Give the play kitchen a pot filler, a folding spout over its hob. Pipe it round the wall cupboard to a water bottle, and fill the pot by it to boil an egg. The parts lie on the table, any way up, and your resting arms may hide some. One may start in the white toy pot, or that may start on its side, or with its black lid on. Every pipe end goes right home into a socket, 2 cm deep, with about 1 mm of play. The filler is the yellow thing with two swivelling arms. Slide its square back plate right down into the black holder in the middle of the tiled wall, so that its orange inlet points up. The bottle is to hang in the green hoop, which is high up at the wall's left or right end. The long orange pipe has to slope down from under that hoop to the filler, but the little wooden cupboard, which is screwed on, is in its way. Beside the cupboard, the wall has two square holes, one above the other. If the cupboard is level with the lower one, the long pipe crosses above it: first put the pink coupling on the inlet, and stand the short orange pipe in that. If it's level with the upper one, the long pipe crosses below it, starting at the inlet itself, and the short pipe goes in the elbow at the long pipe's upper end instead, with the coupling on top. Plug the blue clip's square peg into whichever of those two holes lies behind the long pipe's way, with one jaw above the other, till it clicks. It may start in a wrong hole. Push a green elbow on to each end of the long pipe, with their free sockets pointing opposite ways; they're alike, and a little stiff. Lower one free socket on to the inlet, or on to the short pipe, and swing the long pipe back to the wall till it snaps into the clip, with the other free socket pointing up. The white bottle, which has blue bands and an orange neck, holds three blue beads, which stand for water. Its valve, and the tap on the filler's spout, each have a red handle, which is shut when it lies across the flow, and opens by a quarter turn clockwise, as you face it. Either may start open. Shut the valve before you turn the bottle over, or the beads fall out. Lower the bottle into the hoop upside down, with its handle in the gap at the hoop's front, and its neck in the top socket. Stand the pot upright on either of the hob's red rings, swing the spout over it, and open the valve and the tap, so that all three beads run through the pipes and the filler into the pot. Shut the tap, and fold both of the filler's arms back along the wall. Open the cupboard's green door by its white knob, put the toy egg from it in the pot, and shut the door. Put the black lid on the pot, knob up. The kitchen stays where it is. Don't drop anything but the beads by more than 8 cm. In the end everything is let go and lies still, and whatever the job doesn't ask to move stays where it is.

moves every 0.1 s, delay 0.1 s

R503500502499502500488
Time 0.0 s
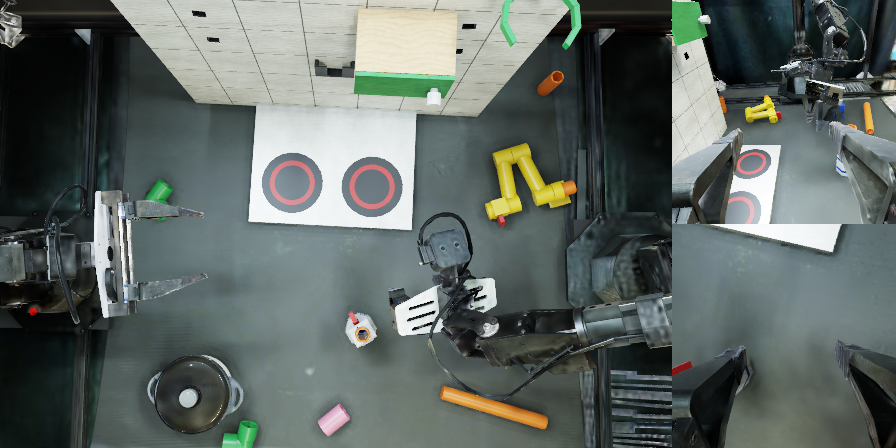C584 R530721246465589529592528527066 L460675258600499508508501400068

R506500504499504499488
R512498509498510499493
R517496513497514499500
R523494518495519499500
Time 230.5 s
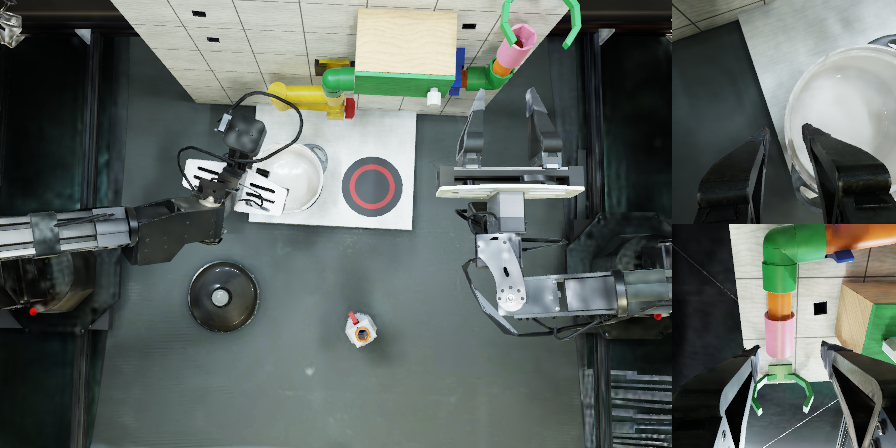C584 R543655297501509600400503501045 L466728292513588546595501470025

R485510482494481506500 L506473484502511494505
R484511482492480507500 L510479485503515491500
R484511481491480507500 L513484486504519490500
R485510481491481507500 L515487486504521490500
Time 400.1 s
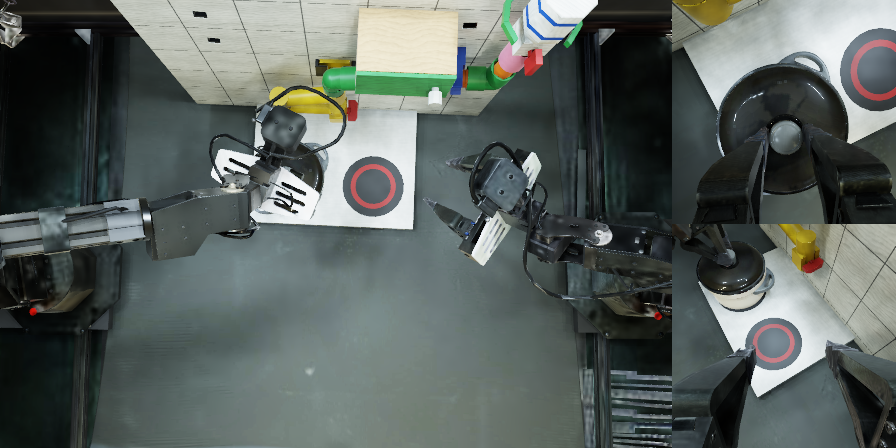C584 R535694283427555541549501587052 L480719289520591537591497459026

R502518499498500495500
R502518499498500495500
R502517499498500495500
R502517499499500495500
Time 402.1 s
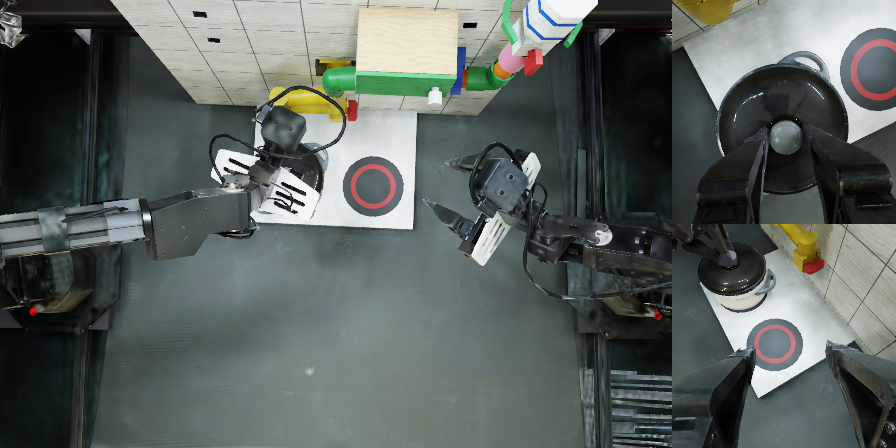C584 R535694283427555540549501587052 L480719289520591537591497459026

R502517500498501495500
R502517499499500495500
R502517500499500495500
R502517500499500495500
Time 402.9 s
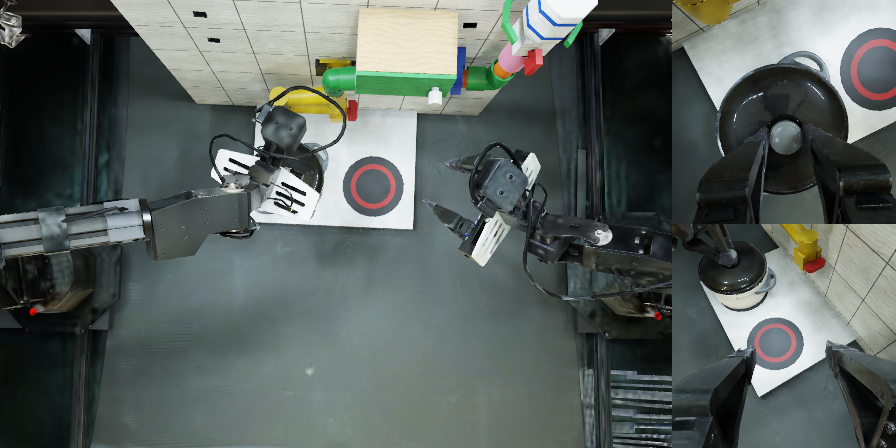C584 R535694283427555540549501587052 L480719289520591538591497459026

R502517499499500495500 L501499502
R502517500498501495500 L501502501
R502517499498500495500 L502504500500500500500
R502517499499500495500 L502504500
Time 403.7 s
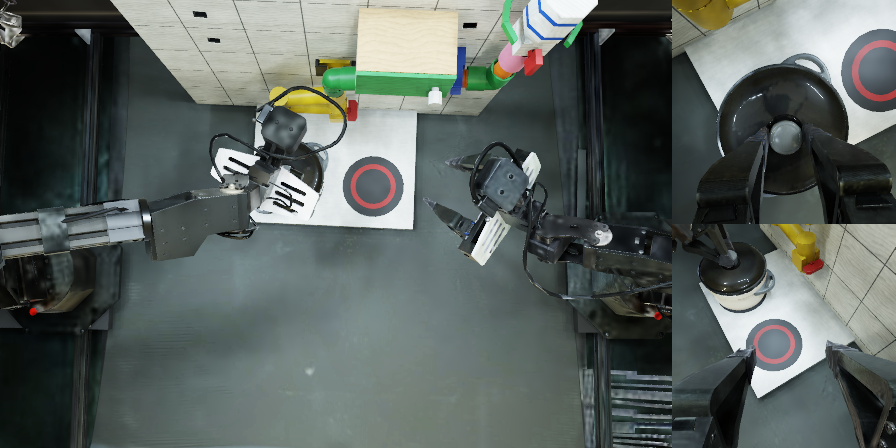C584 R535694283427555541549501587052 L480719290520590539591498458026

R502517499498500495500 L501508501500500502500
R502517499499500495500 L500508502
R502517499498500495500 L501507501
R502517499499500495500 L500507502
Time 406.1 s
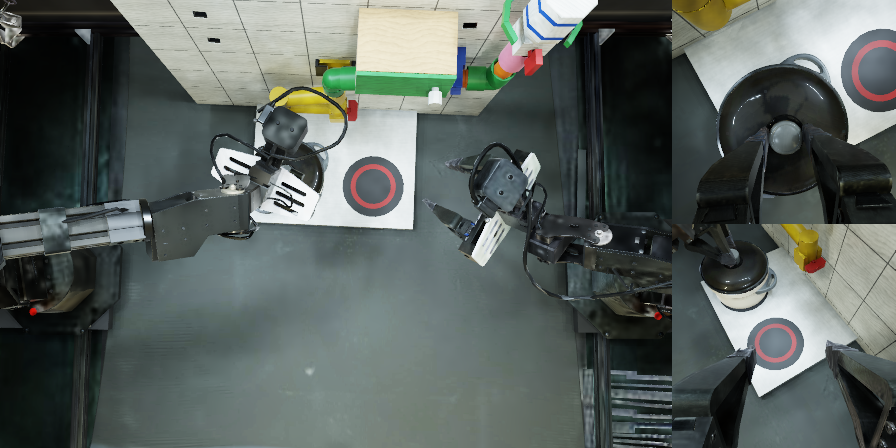C584 R535694283427555540549501587052 L480719290520590539590498457026

R502517500498501495500 L500507502
R502517499498500495500 L500507501
R502517499498500495500 L500507502
R502517499499500495500 L500507501
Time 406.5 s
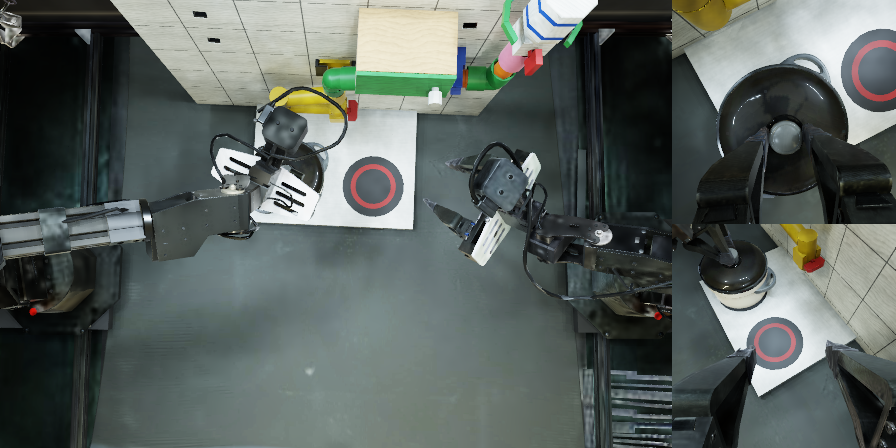C584 R535694283427556540549501587052 L480719290520590539590498457026

R502517500499501496500 L500507501
R502516500499500496500 L500507502
R502517499498500495500 L500507501
R503518499498500495500 L500507502
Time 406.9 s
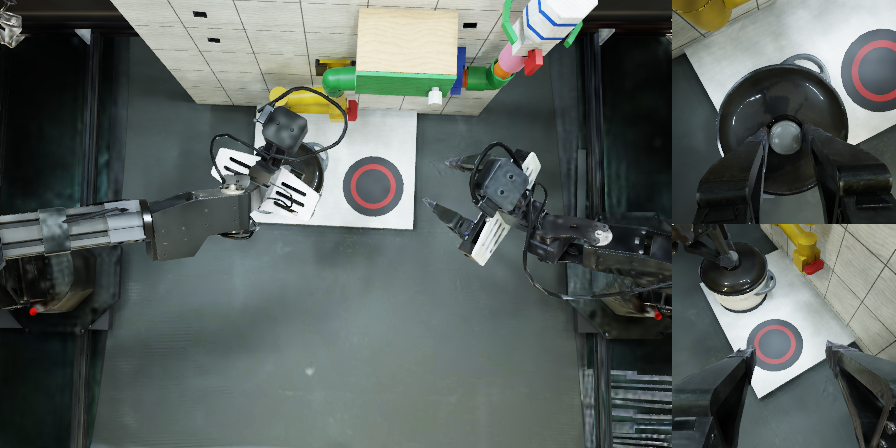C584 R535694283427555540549501587052 L480719290520590539590498457026

R502517499499501495500 L500507502
R502517499499500495500 L500507502
R502517499498500495500 L500507501
R502517499498500495500 L500507501
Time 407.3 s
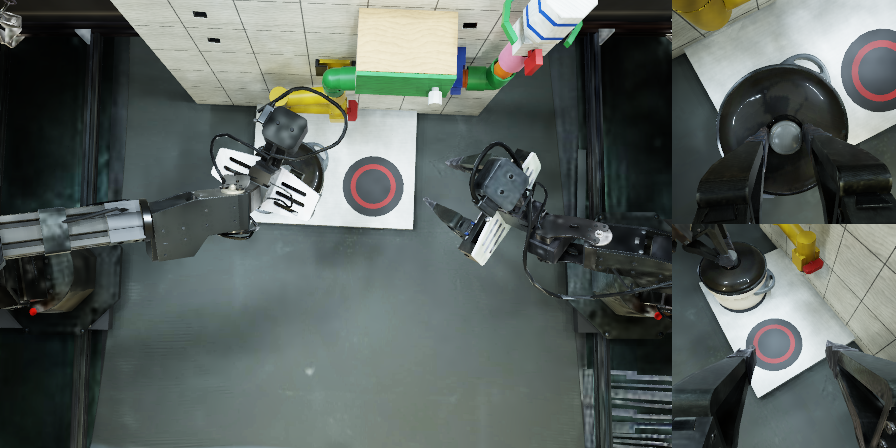C584 R535694283427555540549501587052 L480719290520590539590498457026

R502517499498500495500 L500507502
R502517499499500495500 L500507502
R502516500499500496500 L500507502
R501516499499500496500 L500506501
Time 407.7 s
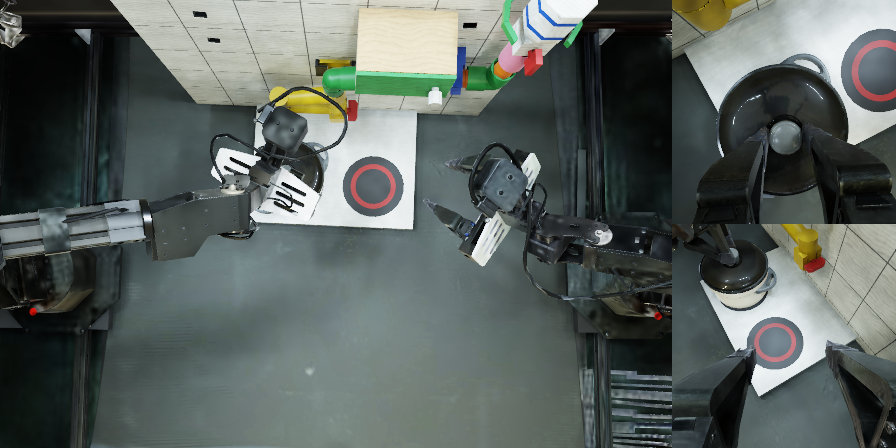C584 R535694283427555540549501587052 L480719290520590539590498457026

R502517499498501495500 L501505501
R503518499498501495500 L501504501500500500500
R503518499498500495500 L501502500
R502518499499500495500 L501500501
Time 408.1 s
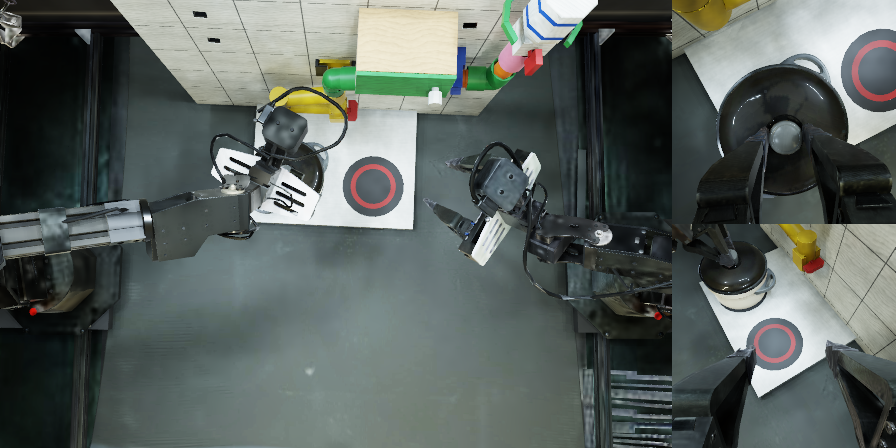C584 R535694283427555540549501587052 L481719290520590539590498457026

R502518499498500495500 L501500501500500499500
R502517499498500495500
R502517499498500495500
R502517500499501495500 L501499501500500500525
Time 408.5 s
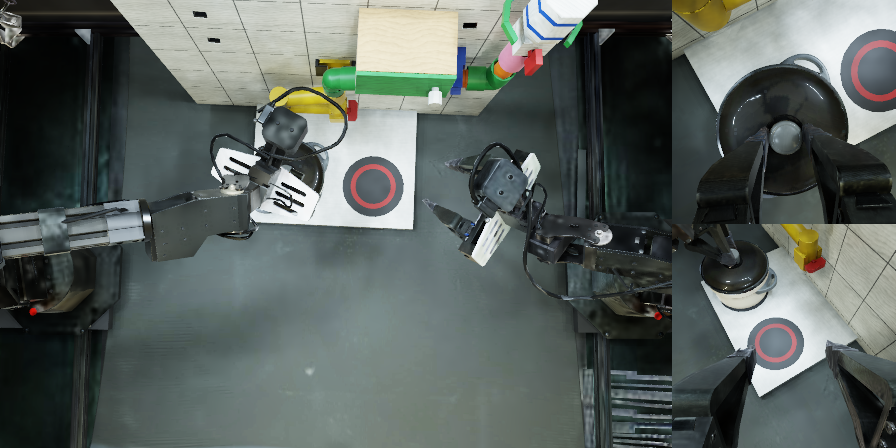C584 R535694283427555540549501587052 L481719290521590539590498457029

R502516499499500496500 L501500501500500500525
R502517500499500495500 L501500501500500500517
R502518499498500495500
R502517499498501495500
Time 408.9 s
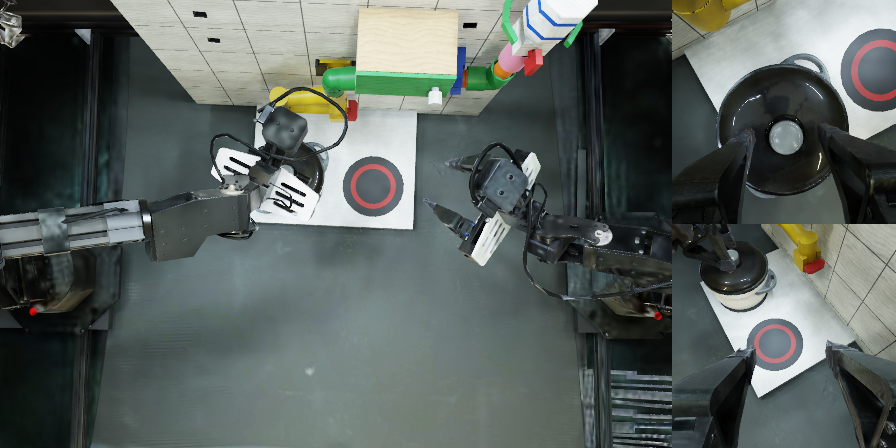C584 R535694283427555540549501587052 L481719290521590539590498456050

R502517499498501495500
R502518499499500495500
R502518499499500495500
R502518499498500495500
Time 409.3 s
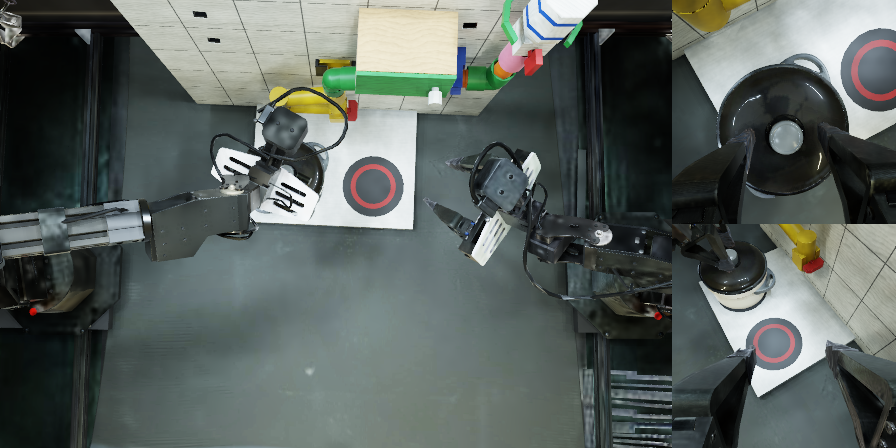C584 R535694283427555541549500587052 L481719290521590539590498456050

R502517499498500495500
R502517498498500495500
R502517499498500496500 L501498500
R502516500498501496500 L500497500
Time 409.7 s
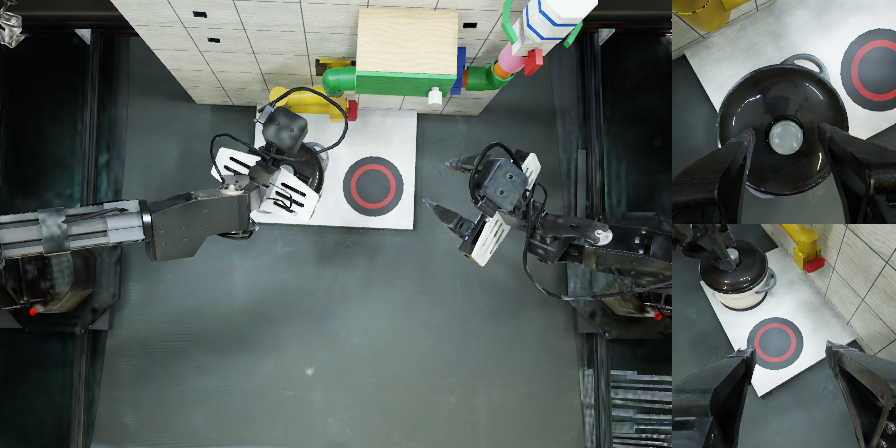C584 R535694283427555540549501587053 L480719290521590539590498456050

R502517499499500495500 L500489498
R503518499499500495500 L499482498
R502517500499501495500 L496472495
R502517500498501495500 L492466491
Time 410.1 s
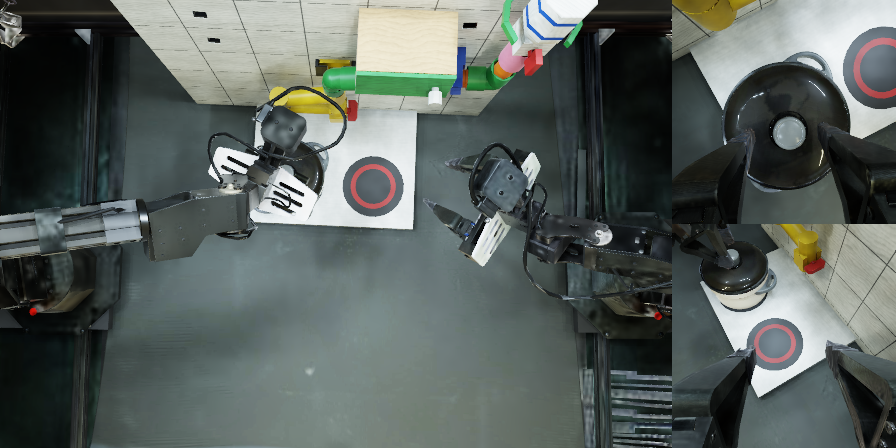C584 R535694283427555541549500587053 L479716290519590539590499457050

R502518499498500495500 L482464485
R502518498498500495500 L473463481
R502517499498500495500 L469473480
R502517499498500495500 L471483484
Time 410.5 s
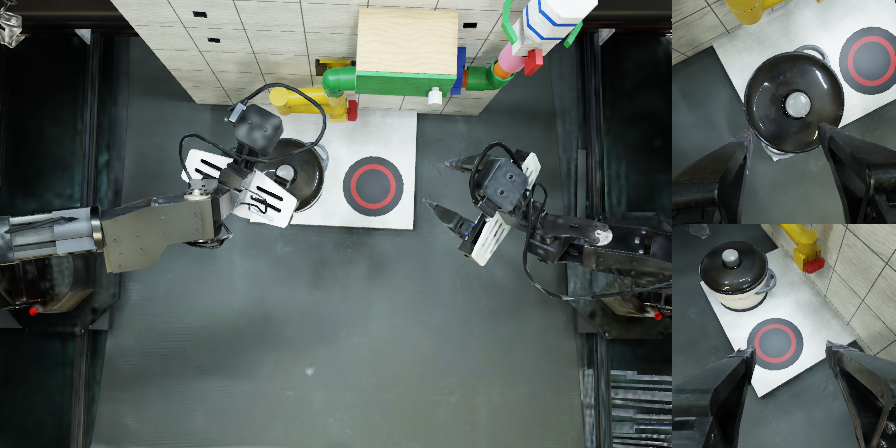C584 R535694283427555540549501587053 L471704285521590539590498457050

R502516500499500496500 L477490487
R502517500499500496500 L481493489
R502517500499501495500 L484496491
R503518499498501495500 L489498492
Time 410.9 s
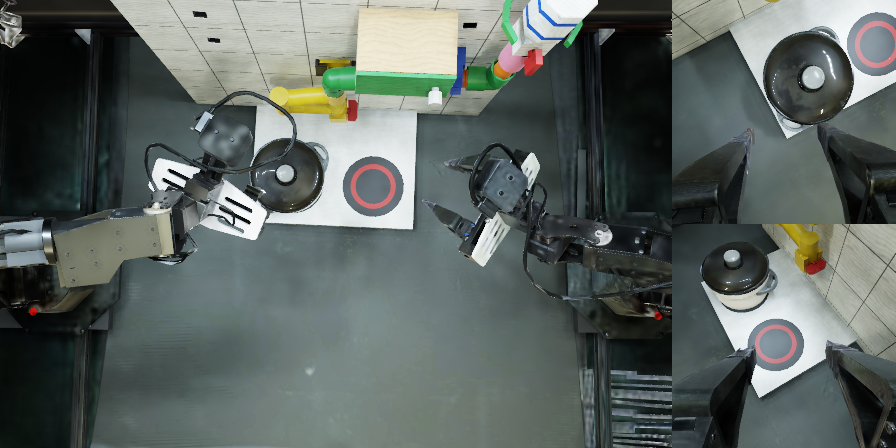C584 R535694283427555540549500587053 L464700282521590539590498456050

R503518499498501495500 L491499494
R503518499498500495500 L491500494
R503518499498500495500 L491499494
R502517499498501495500 L491499494
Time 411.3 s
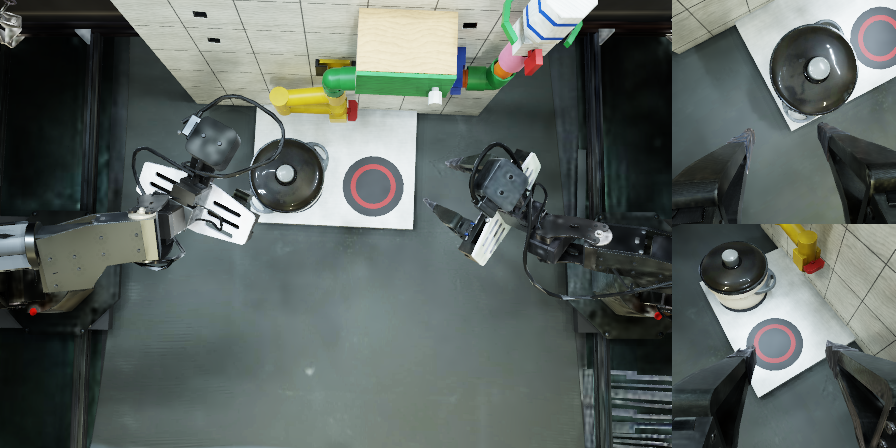C584 R535694283427555540549501587053 L461699281521590539590498456050

R502517499498501495500 L492499494
R503518499498501495500 L493500494
R501516499498500496500 L495501495
R502517499498500495500 L497502497
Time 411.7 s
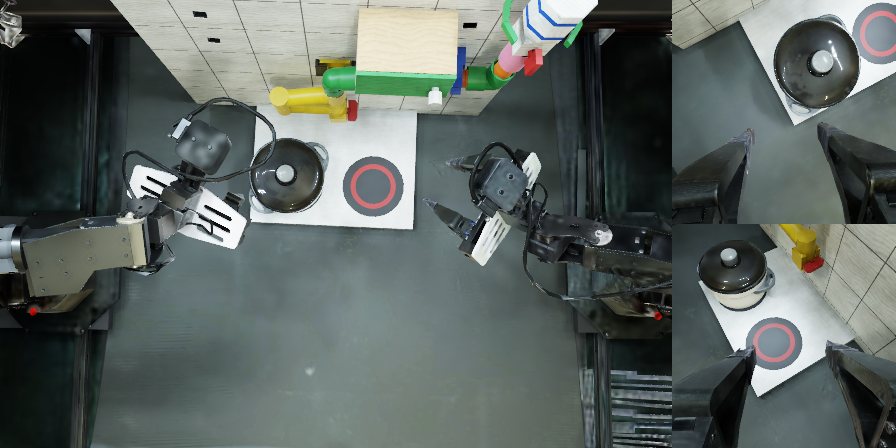C584 R535694283427555541549501587053 L460698280521590539590498456050

R502517499499500495500 L499503498
R501516499499500496500 L499504498
R502516500499500496500 L499503498
R502517499498500495500 L499502498
